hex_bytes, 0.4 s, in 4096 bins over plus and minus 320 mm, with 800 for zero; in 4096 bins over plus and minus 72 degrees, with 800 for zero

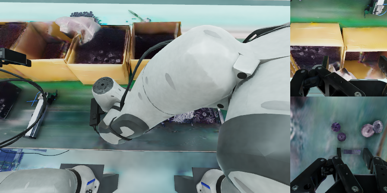R -132 700 229, 0 100 0, -11 0 99, 43. L -406 333 291, 1 89 46, -100 1 0, 88. Camera 713, 0 89 47, 100 0 0

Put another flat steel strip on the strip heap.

8017FE805800800800FE8800800800800800800000
